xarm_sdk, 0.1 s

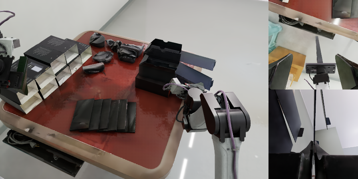R 557 -319 107, 98 -19 1, -6 -28 96, 2. L 275 354 311, 47 -1 -88, -1 -100 0, 87. Camera -153 -63 772, 70 5 -71, 7 -100 0
right.set_servo_cartesian([557.1, -319.4, 107.1, 89.6, -16.4, 79.3])
right.set_gripper_position(16)
left.set_servo_cartesian([275.0, 354.0, 310.9, -179.9, -28.1, -0.9])
left.set_gripper_position(845)

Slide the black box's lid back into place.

right.set_servo_cartesian([556.4, -318.4, 108.7, 89.1, -16.5, 79.4])
right.set_gripper_position(135)
left.set_servo_cartesian([275.2, 354.0, 310.9, -179.9, -28.1, -0.9])
left.set_gripper_position(850)
